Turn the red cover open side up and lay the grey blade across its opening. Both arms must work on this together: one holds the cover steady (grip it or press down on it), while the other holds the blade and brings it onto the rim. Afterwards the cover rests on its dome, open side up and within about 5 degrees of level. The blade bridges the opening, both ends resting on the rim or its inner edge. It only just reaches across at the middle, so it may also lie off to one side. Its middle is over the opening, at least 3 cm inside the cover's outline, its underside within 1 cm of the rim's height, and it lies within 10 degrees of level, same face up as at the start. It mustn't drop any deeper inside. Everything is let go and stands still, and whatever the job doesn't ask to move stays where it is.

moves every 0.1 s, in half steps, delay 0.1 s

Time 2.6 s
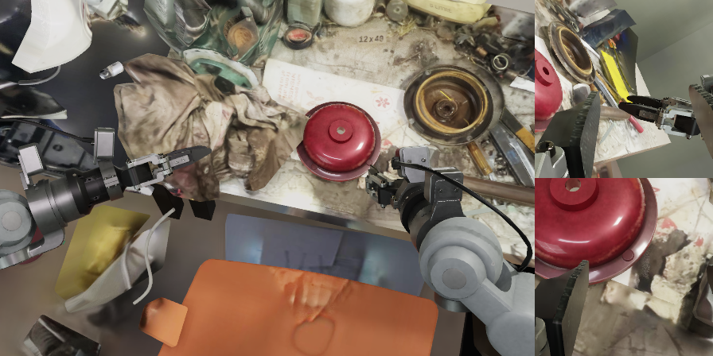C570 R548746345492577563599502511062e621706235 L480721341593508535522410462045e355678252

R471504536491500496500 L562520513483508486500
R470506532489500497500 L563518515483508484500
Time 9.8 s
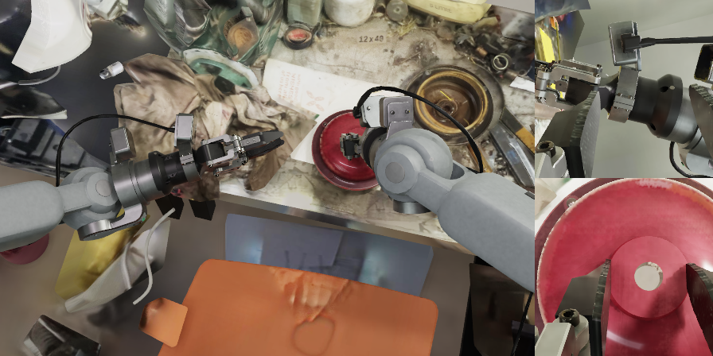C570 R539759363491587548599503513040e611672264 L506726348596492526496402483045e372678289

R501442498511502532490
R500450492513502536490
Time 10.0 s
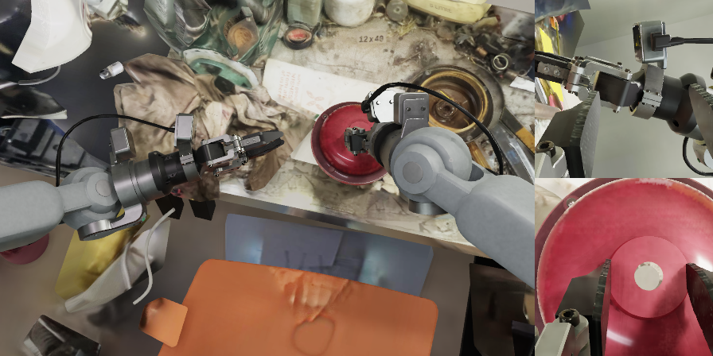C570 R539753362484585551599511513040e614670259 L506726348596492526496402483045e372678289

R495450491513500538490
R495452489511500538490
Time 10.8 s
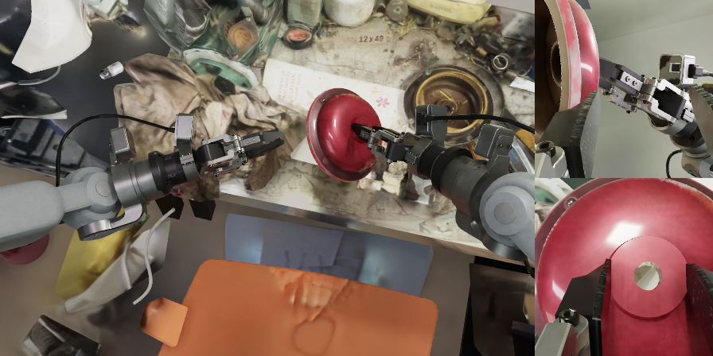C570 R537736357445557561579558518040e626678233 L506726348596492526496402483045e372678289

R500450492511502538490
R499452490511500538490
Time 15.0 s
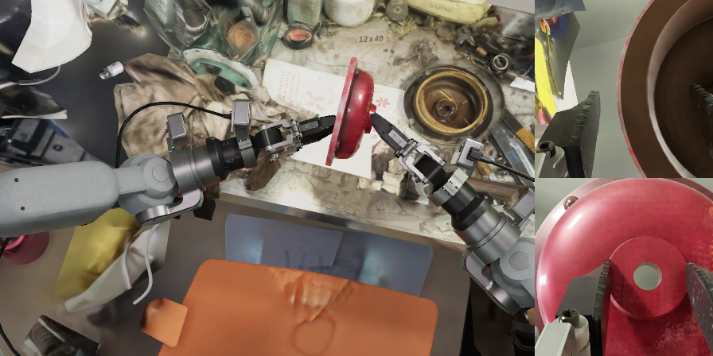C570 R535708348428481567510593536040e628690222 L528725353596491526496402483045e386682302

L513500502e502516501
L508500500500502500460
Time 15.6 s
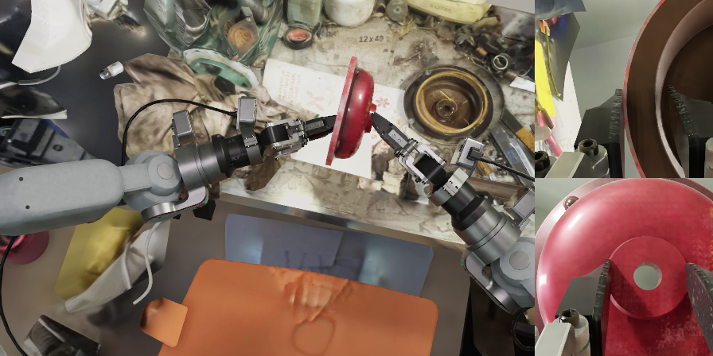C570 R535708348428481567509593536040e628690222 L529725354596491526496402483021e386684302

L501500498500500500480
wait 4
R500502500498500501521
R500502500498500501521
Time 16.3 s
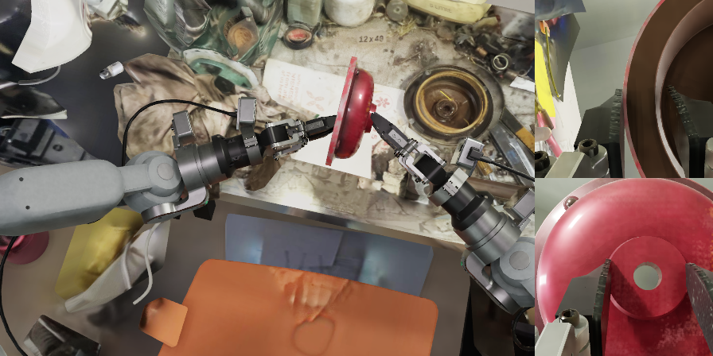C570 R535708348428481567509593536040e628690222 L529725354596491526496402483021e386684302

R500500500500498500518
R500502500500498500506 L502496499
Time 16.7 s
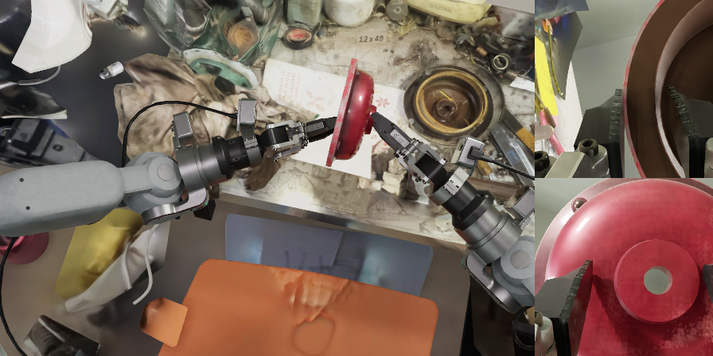C570 R535707348428481566509593536059e628690222 L529726354596492526496401483021e386684302

R500504500 L501496502
R522510481503496495500 L502496501
R543516461505492490500 L500496500
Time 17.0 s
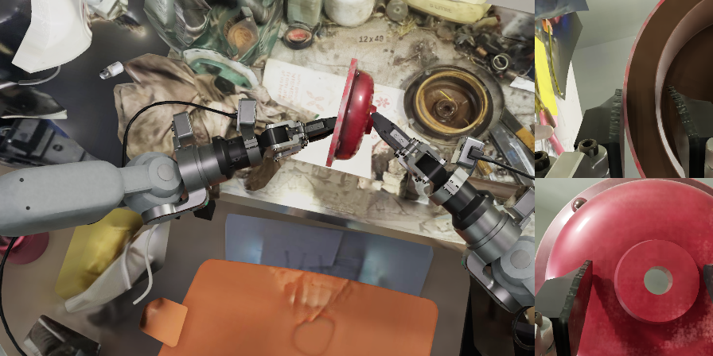C570 R535707347427481565509592537059e628689221 L529726354596492526496401483021e386684302

R545518470502496491500
R543518477503496489500 L496510507504500513490
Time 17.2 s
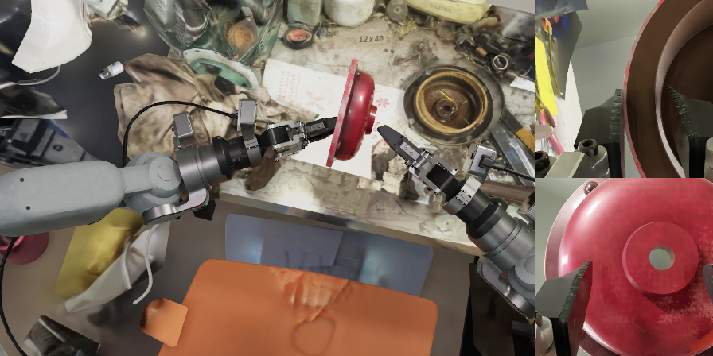C570 R538707344424481563510591540059e629688219 L529726354596492526496401483021e386684302

R543516469508490483500 L491524513507500525490
R553520481507488475500 L485522519510500528490
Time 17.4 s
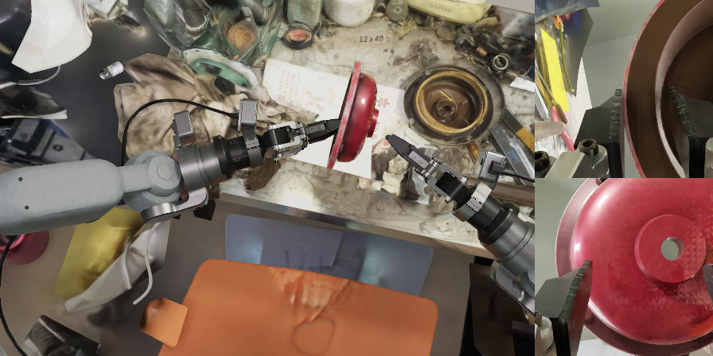C570 R542709340421484560513590542059e629687215 L529728354597498525503402482021e386683302

R548518492508486471500 L485520519511500530490
R544512500509484468500 L486520517509500531490
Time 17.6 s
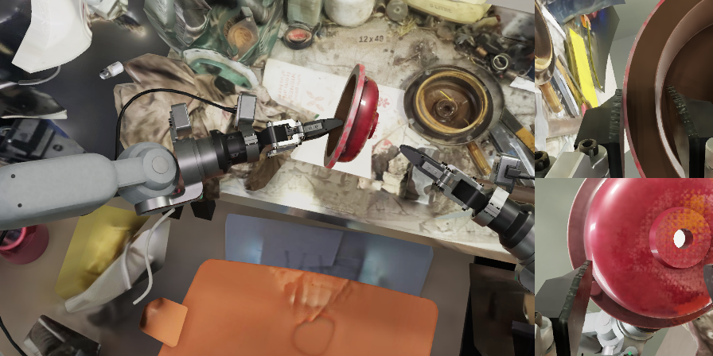C570 R546711338418488556518588544059e629686214 L528731355597505525511403480021e385680302

R544512502511486468500 L488516516508500529490e488486489
R543510504512486469500 L488516516510500528490e489492491
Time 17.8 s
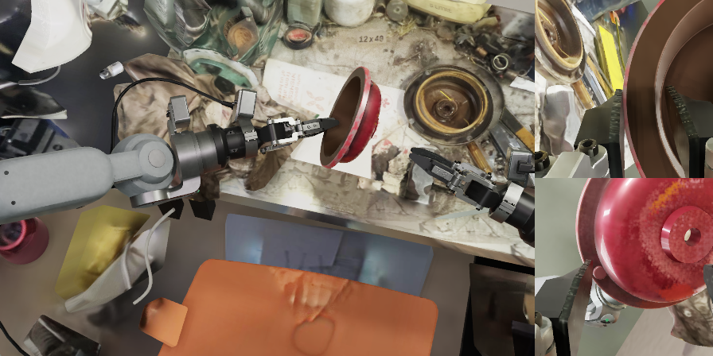C570 R550713336413498549526582550059e629685214 L526735357595519525525406476021e384677301

R540512501510484470500 L490512517510500526490
R538516503510484470500 L492512517508500529490
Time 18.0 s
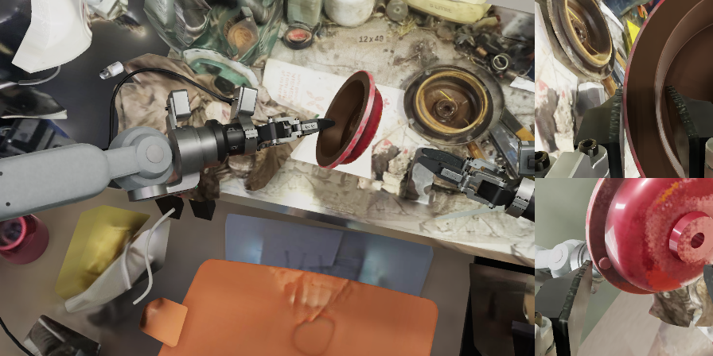C570 R554714336410506543532577555059e629684216 L525738358592528526535410474021e384676300

R538518503510486470500 L493512519511500530490
R538522501510484470462 L496512514511502530490
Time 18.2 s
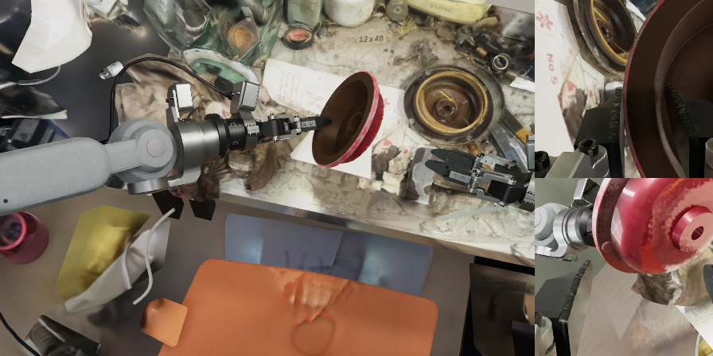C570 R557716335409515538537571561059e629683218 L524740360589537527545415471021e384673301

R537522500512482469462 L496514514508500529490e513484509
R536526502511482472472 L498512515510500528490e515486510
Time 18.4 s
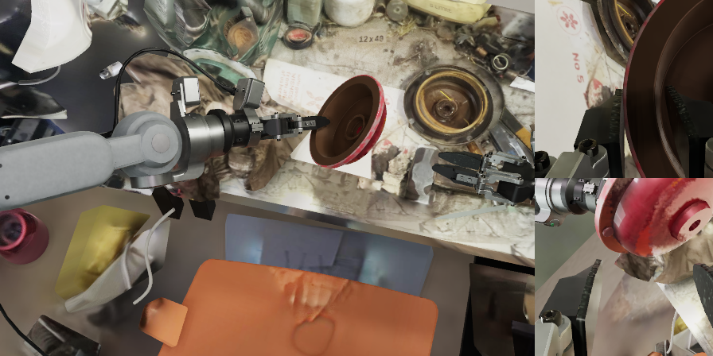C570 R560718335408524532540564566040e629683221 L523742361584547528554422469021e386670302

R534530501509480474490 L500510515510500528490
R534538501509478474500 L502508514508502529490
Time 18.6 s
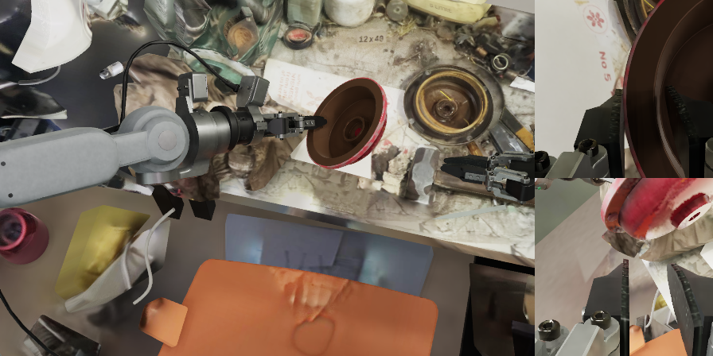C570 R563721334409532526540557572022e628682225 L522745363578555530562429467021e387669303

R534540501509478474500 L500508515510502528490
R534542501509478474500 L499512519511500530490
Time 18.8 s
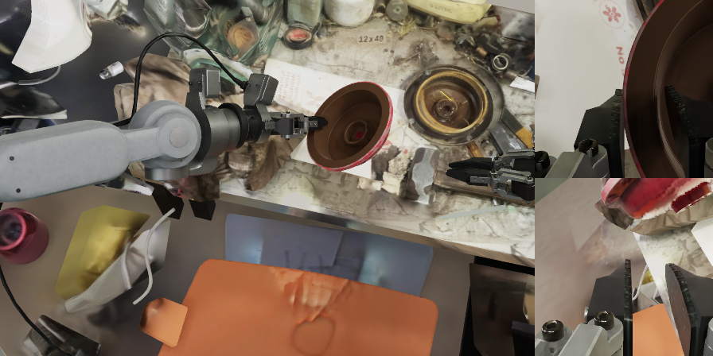C570 R565723334410537521539552576021e628681229 L522746363574560530567435465021e390667304

R531544499509478474500 L499512519509500531490
R531544499509478474500 L503510518509500531490
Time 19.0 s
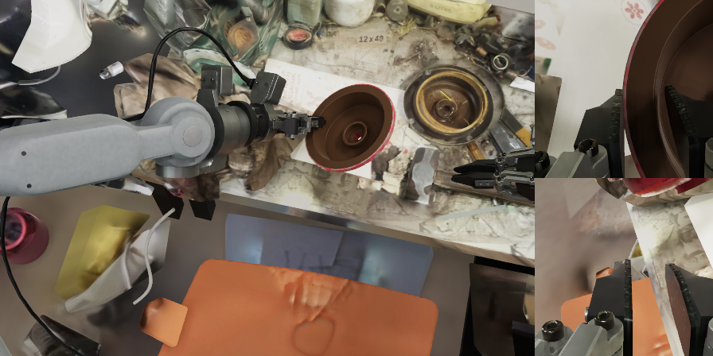C570 R569729333413547513536543583021e626680234 L522748364565569533576447462021e395663307

R531544499509478474500 L501510518511500530490e546484522
R529544500511478474500 L503510518510500528490e548490521
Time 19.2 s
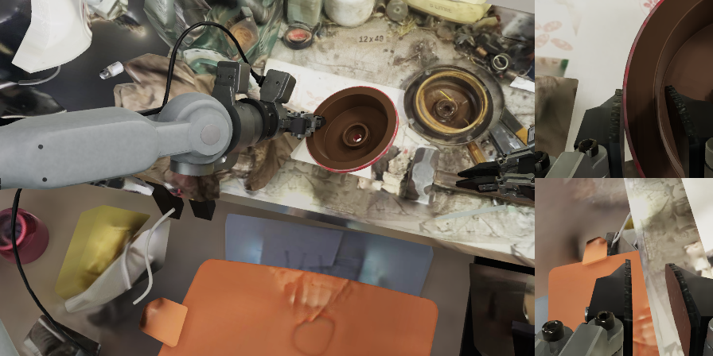C570 R571733333416554508532537587021e625678239 L521750366556575535581457461021e400660309

R532548495509478472500e483450536 L507510517510500528490
R531548493508478471500 L509510516509500531490
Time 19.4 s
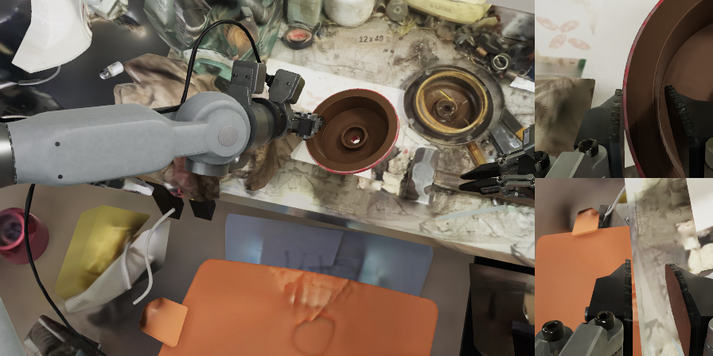C570 R573736333420560505529531591021e624675242 L521752367550578537584465460021e403659311

R534548494508478471500 L509508516509500531490
R526544497509478474500 L508510519510498528490
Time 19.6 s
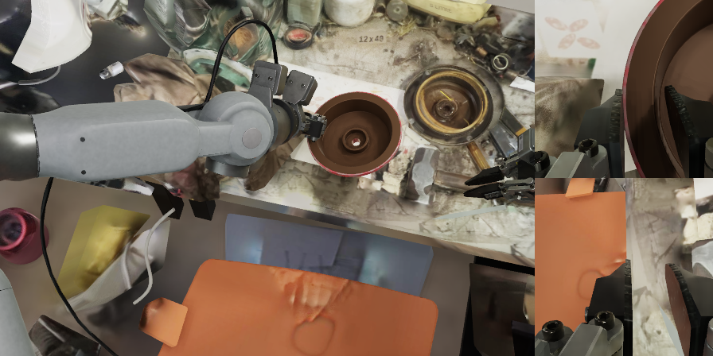C570 R577742332428570499522524594021e622670246 L522754367539583539588478458021e412657313

R524548497509478474500 L508510519510498528490e566500518
R520548498512476476500 L506514515509500524490e554512515
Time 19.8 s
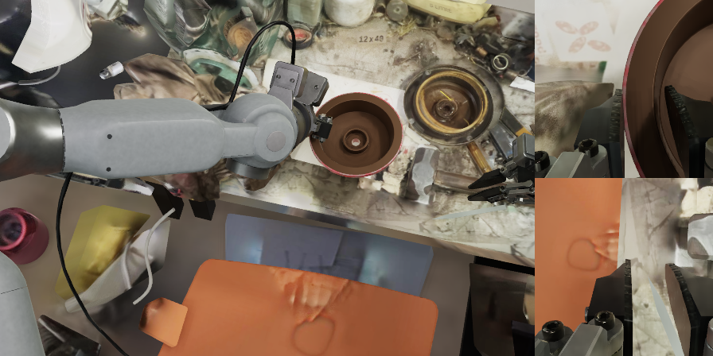C570 R580747332435576496516519597021e620669248 L523755369530586542590489458021e419655315

R516548497513472480500 L510516514507500517490
R510546497512474484500e486484523 L505518511502498508490
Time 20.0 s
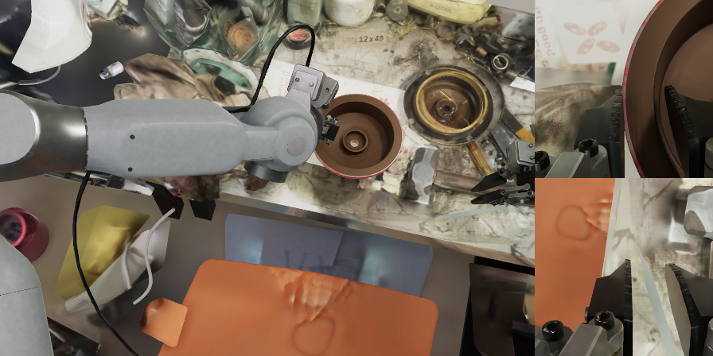C570 R582751332442582495508513599021e620668250 L524757369523587544590498457021e424656317

R508542498509480487500e487482518 L500518508
R509536495506482486500 L496518507
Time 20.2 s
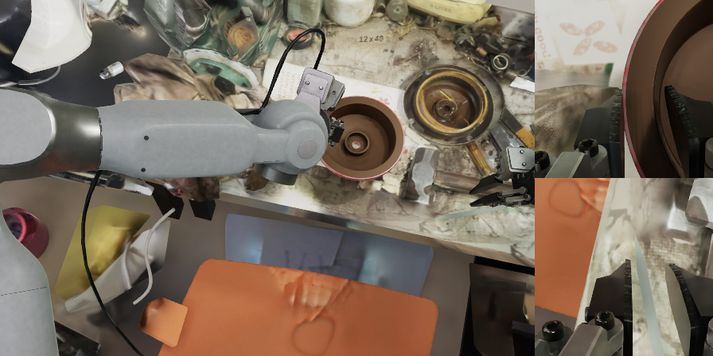C570 R583755332447585494500508600021e618667251 L524759370521587545591500458021e427657317

R506522498504490493500 L498508507e495524504
R501516498503492495500 L500504508e493524504
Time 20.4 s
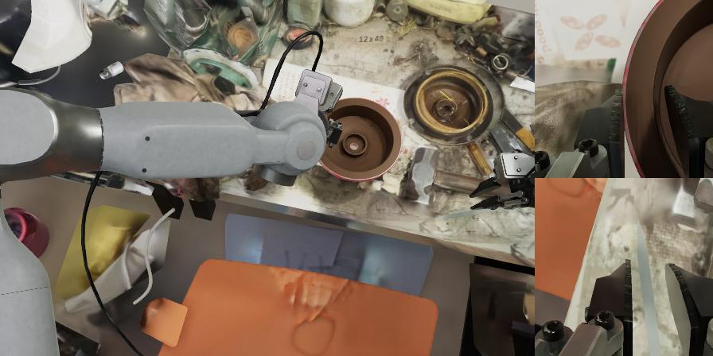C570 R584758332451587493495505600021e618666253 L524761370521587544591500458021e427658318

R506520498503492495500 L500504508
R503522497502492493500e491484511 L498506509
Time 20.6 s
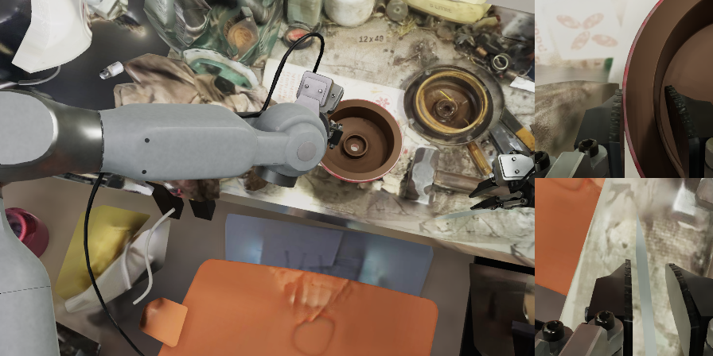C570 R584759332453588493492504600021e617665253 L524762369521587544591500458021e426661318

R504520499502492493500e489480512 L498504507
R505518496502492493500 L498504507
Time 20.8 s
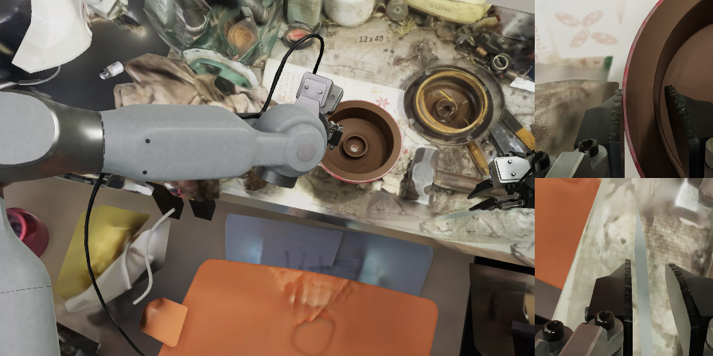C570 R584761332455589492489503599021e616664254 L524762369521587544591500458021e426661318

R506518498505492494500 L498504507
R503516497503494495500 L498504507
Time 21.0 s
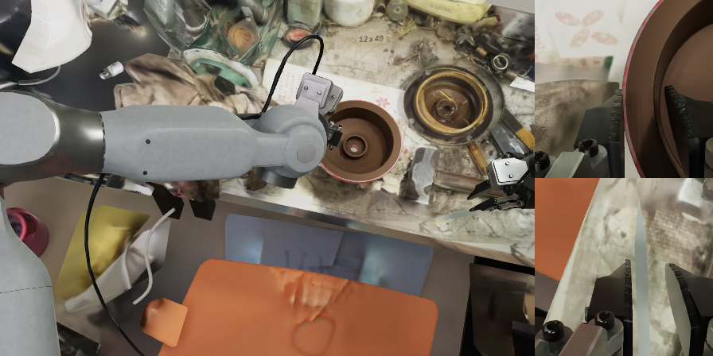C570 R584763332457590493486502599021e616663255 L524763370521587544591500458021e426662318

R501510498 L498502509
R501504498e495490506 L498498509e496510501
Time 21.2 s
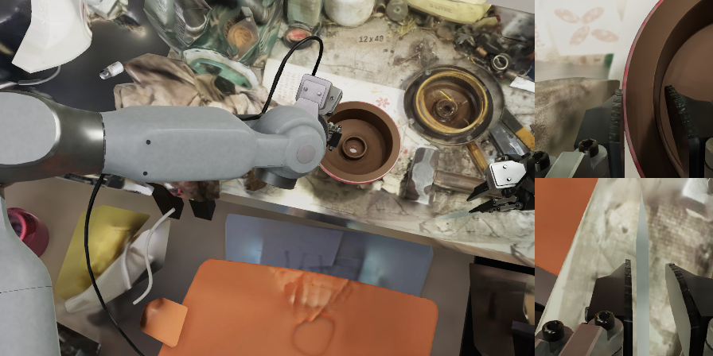C570 R585764332458591493484501599021e616663255 L524764370521587544591500458021e426662318

R501504498e495490506 L500498506e496510501
R503504497 L500496506
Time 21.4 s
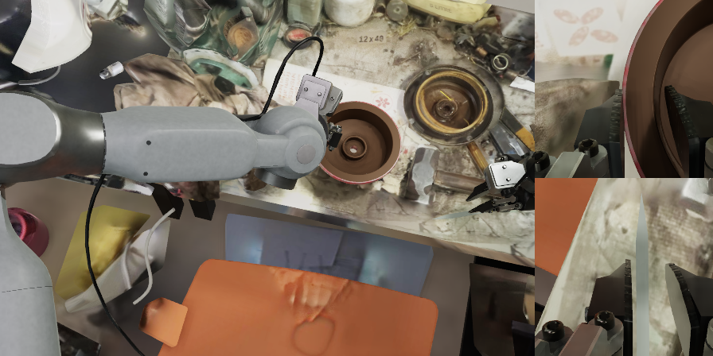C570 R585764332458591493484501599021e615662255 L524764370521587544591500458021e426663319

R501504498 L498496509
L496494509
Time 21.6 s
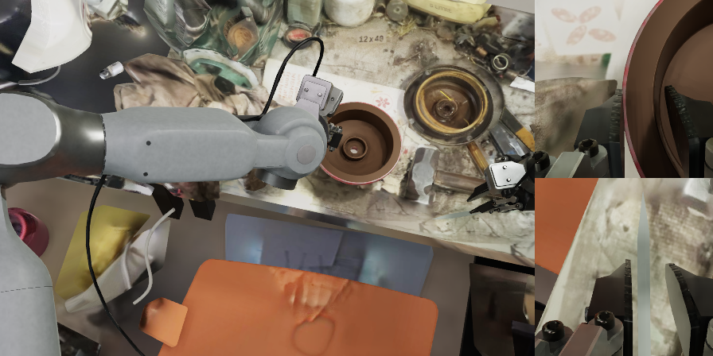C570 R585764332459591493484501599021e615662255 L524764369521587544591500458021e426663319

L496496509
L498496509
L498494507
L498494507
L498494507
L498494509
L498494509
L498496507
L498496507
L498496507
L499496504
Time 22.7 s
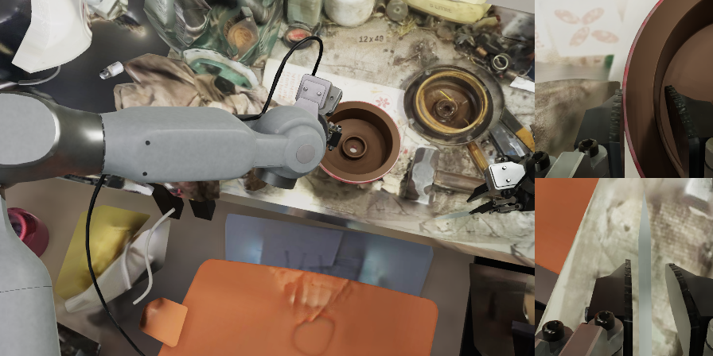C570 R585764332459591492484501599021e615662255 L524764370521587544591500458021e426663319

L501498504
hold
hold
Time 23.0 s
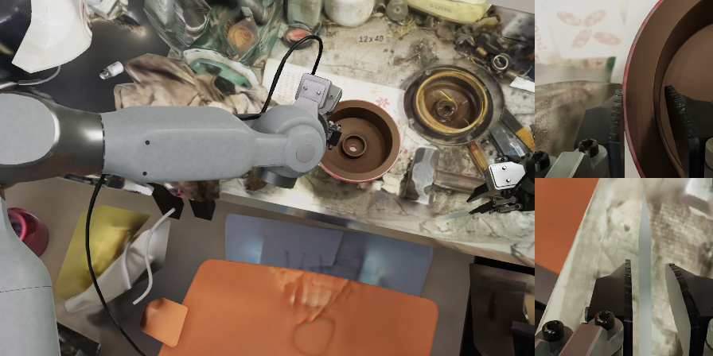C570 R585764332459591492484501599021e615662255 L524764370521587545591500458021e426663319

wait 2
R500506500 L500502500
R499510498 L500506500
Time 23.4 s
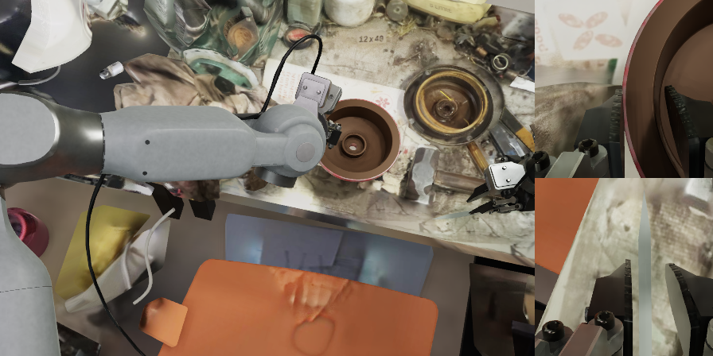C570 R585764332459591493484501599021e615662255 L524764371521587545591500458021e426663319

R501512498 L499506498
R501514496 L499508498
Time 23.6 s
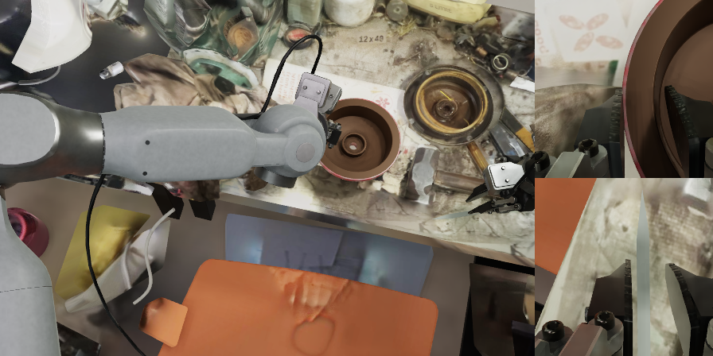C570 R585765332459591493484501599021e615662256 L524764371521587545591500458021e426663319

R501514496 L499510498
R501512496e492490509 L499510496
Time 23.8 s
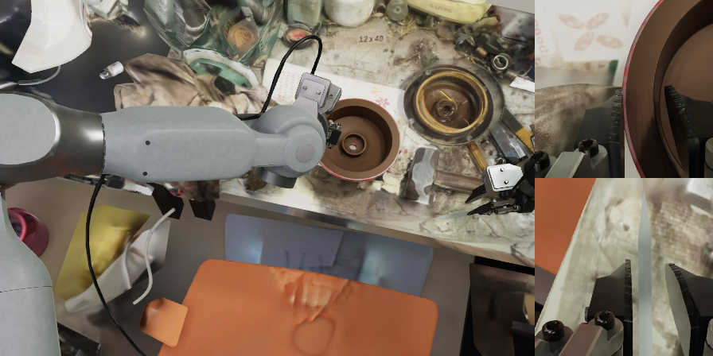C570 R585766332459591493484501599021e615662256 L524764371521587545591500458021e426664319

R501512498e491490511 L501510496
R503514497 L501508496
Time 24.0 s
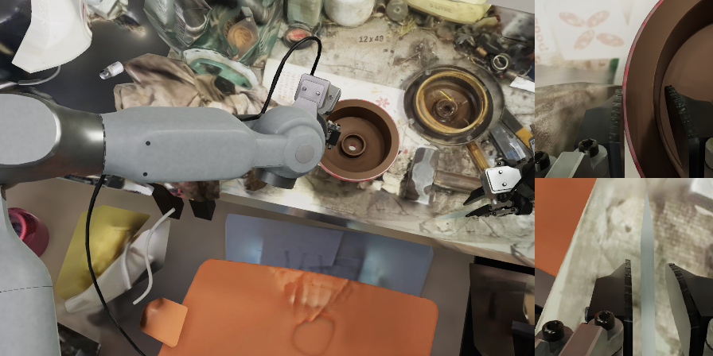C570 R584768331458591492484501599021e615662256 L524765371521587545591500459021e426664319

R502510499 L501508496
R502510499 L501510496
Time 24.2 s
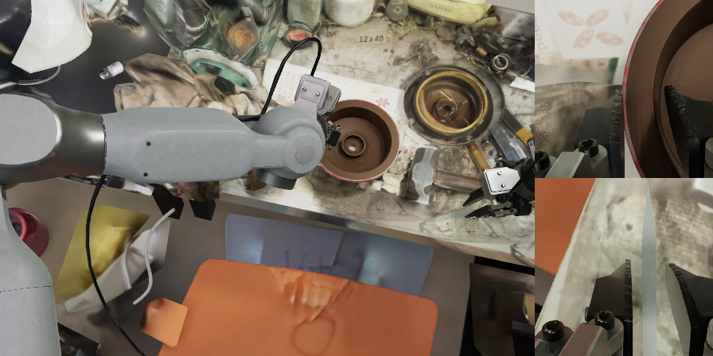C570 R584769331459591492484501599021e614661257 L524765371521587545591500459021e426664319

R502514499 L501512496
R502512499 L499512496
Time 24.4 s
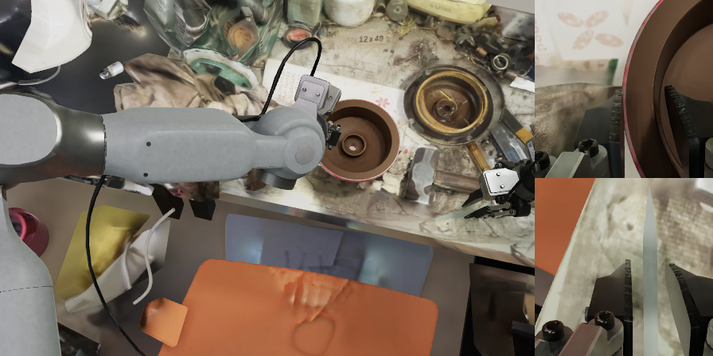C570 R584770331458591492484501599021e614662257 L524765371521587546591500459021e426664319

R504512499 L498512494
R504514501e491496511 L498514494
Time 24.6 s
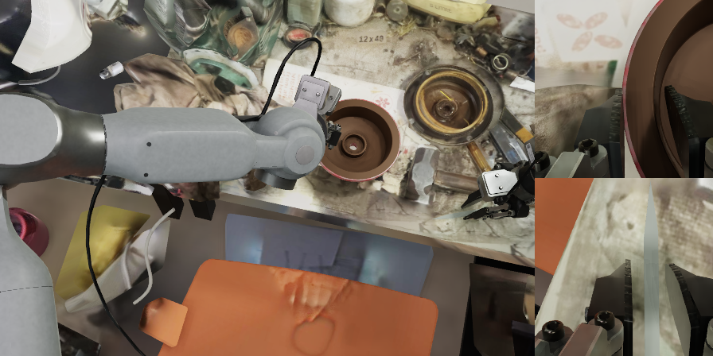C570 R584771331458591492484501599021e614662257 L524765371521586546591500459021e426665319

R504514499e491494511 L498516494
R500500500 L500500500500500500490
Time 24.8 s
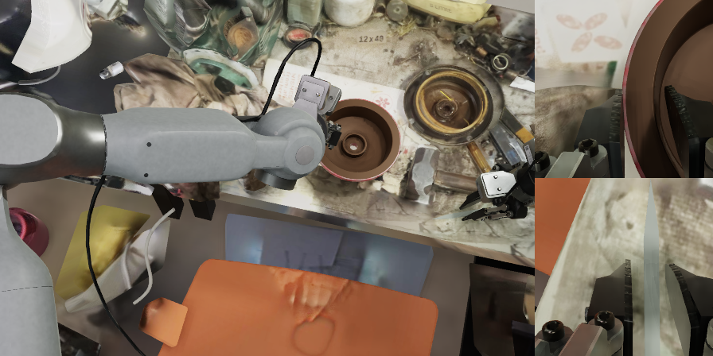C570 R584773331458591492484501599021e613662259 L524765371521586546591500459021e426665319

R500500500
hold
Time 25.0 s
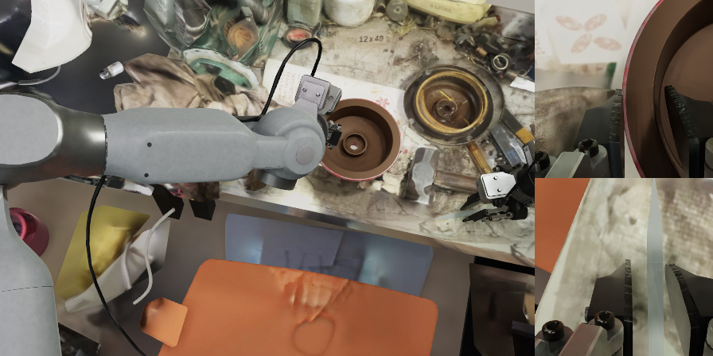C570 R584773331459591492484501599021e613662259 L524765371521586546591500459021e426665319

hold
hold
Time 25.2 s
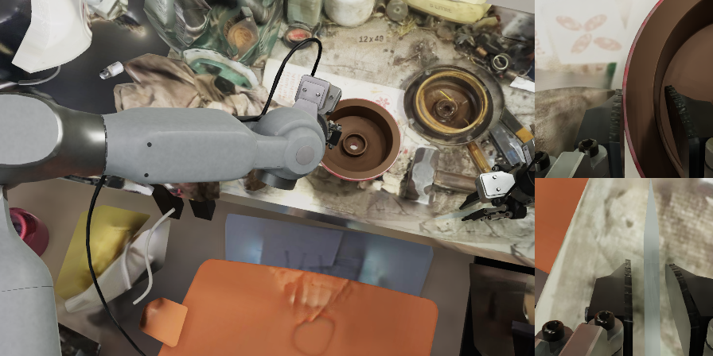C570 R584773331459591493484501599021e613661259 L524765371521586546591500459021e426665319

hold
R504506499
R506512500501498502500
R506510500
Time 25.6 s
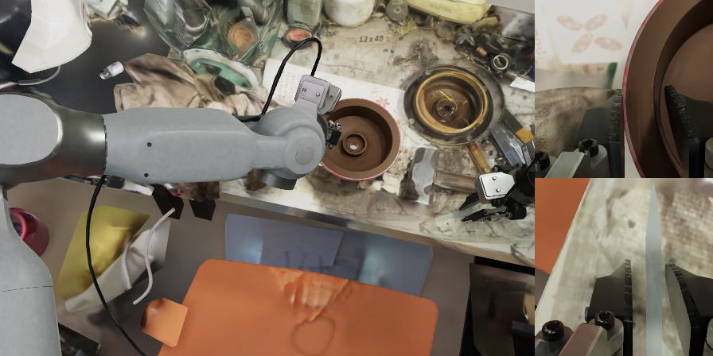C570 R584774331458591492483501599021e613662259 L524765371521586546591500459021e426665319

R505506503
R501504504
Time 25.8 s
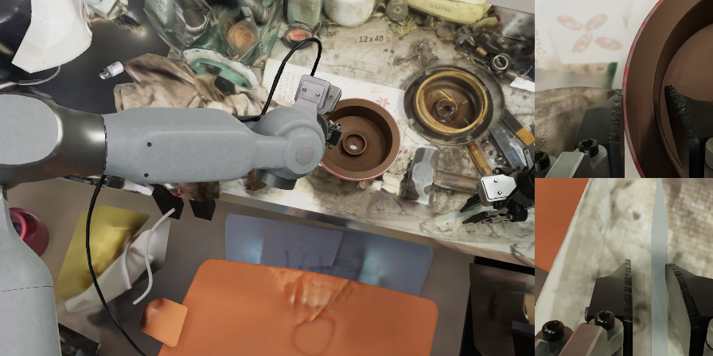C570 R585775330458590492483501599021e613663259 L524765371521586546591500459021e426665319

R501506504
R501508502
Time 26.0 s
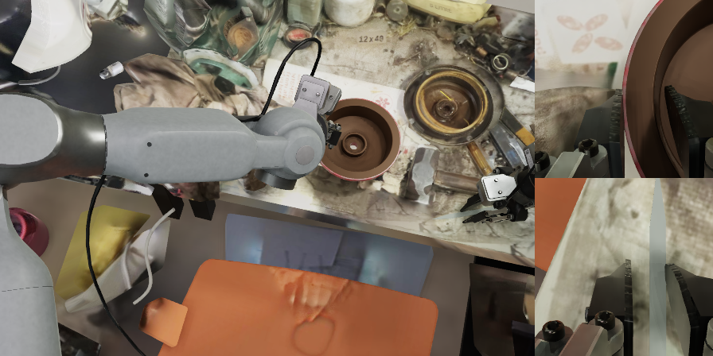C570 R585775331458590492483501599021e613663259 L524765371521586546591500459021e426665319

R500500500
hold
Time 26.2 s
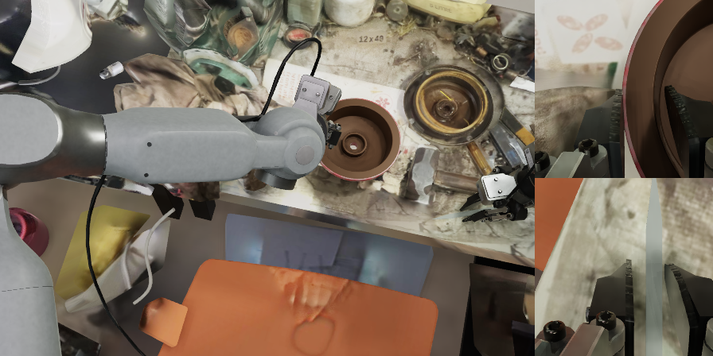C570 R585775331458590492483500599020e613663260 L524765371521586546591500459021e426665319

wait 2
R500502500500500500495
R500502500500500500495
R500500500500500500492
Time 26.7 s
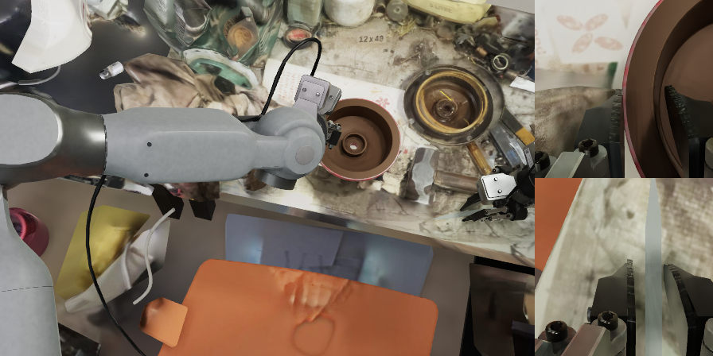C570 R585775331458590493483500599018e613663260 L524765371521586546591500459021e426665319

R500500500500500500493
R500500500500500500494
